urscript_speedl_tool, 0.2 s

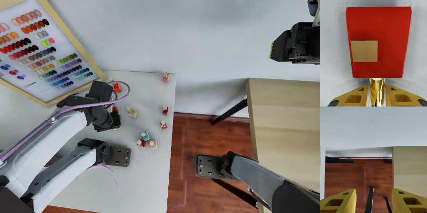R 278 295 226, 3 88 48, 100 1 -8, 34. L -228 592 121, 0 100 1, 98 0 21, 13. Camera 606, -5 95 31, 100 6 0

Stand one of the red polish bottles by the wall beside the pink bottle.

speedl(in_tool([0.000, 0.000, 0.000, 0.00, 0.00, 0.00]), a=5) # right
rq_move(161) # right
speedl(in_tool([0.030, -0.025, -0.004, -0.01, 0.02, 0.66]), a=5) # left
rq_move(255) # left
